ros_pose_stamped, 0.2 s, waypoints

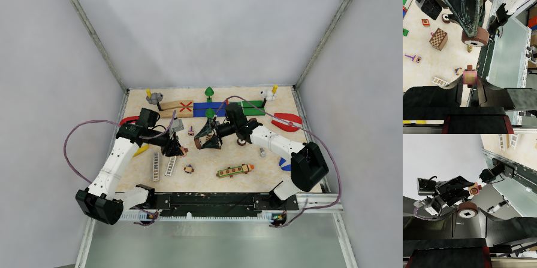R 201 50 274, -21 95 -25, -52 -32 -79, 51. L 170 129 245, 1 -83 -56, -90 -25 36, 31. Camera -156 12 972, 49 4 -87, 1 -100 -4
right_pose: {position: {x: 0.2005, y: 0.0496, z: 0.2737}, orientation: {x: -0.774, y: 0.156, z: 0.248, w: 0.561}}
right_gripper: {position: 0.0514}
left_pose: {position: {x: 0.1703, y: 0.1293, z: 0.2455}, orientation: {x: 0.750, y: -0.466, z: 0.254, w: 0.395}}
left_gripper: {position: 0.0312}

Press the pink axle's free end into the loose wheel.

right_pose: {position: {x: 0.2054, y: 0.0486, z: 0.2736}, orientation: {x: -0.774, y: 0.169, z: 0.248, w: 0.558}}
right_gripper: {position: 0.0101}
left_pose: {position: {x: 0.1838, y: 0.1177, z: 0.2657}, orientation: {x: 0.689, y: -0.544, z: 0.328, w: 0.349}}
left_gripper: {position: 0.0000}
